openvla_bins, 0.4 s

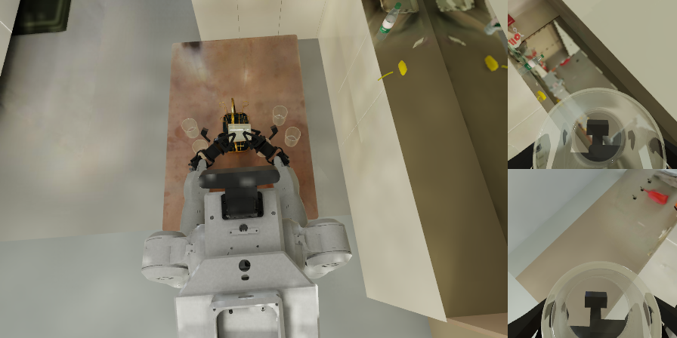R -36 -161 1193, -75 -59 -29, -6 -37 93, 72. L -88 -154 1193, 75 -64 -19, 5 35 -94, 79. Camera 1410, -1 -32 -95

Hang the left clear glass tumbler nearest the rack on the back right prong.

127 128 129 126 128 128 160 127 127 128 128 130 127 255
